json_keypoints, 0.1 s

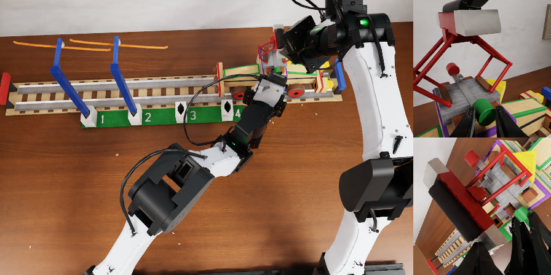R 498 -174 248, 46 38 -80, -63 -50 -60, 0. L 485 -167 162, 90 -44 3, -44 -90 -1, 18. Camera 29 22 899, 37 -1 -93, -4 -100 0
{"right": {"points": [443.1, -219.5, 344.1, 504.6, -168.9, 253.8, 492.1, -179.0, 241.9]}, "left": {"points": [377.8, -113.8, 157.9, 477.0, -183.8, 161.8, 493.7, -149.9, 162.2]}}

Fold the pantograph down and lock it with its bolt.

{"right": {"points": [439.7, -220.1, 353.0, 503.1, -168.2, 264.8, 491.0, -178.2, 252.5]}, "left": {"points": [377.8, -113.7, 158.3, 478.5, -180.8, 161.9, 492.3, -152.8, 162.3]}}
